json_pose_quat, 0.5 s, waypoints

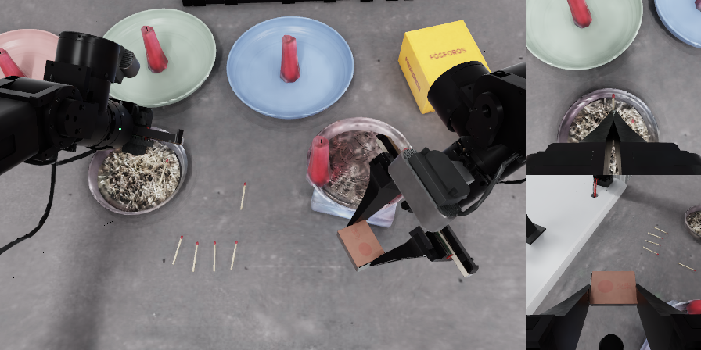R 213 -86 125, -32 69 -65, 91 42 0, 48. L 394 205 75, 46 -13 -88, -26 -97 0, 1. Camera -6 -4 705, 46 6 -88, 1 -100 -6
{"right": {"position": [0.213, -0.086, 0.125], "rotation": [0.355, -0.490, -0.763, -0.225], "gripper": 0.048}, "left": {"position": [0.394, 0.205, 0.075], "rotation": [0.034, 0.961, -0.125, 0.246], "gripper": 0.001}}

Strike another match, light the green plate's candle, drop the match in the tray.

{"right": {"position": [0.214, -0.086, 0.124], "rotation": [0.355, -0.492, -0.762, -0.226], "gripper": 0.041}, "left": {"position": [0.374, 0.202, 0.066], "rotation": [0.026, 0.963, -0.097, 0.251], "gripper": 0.000}}
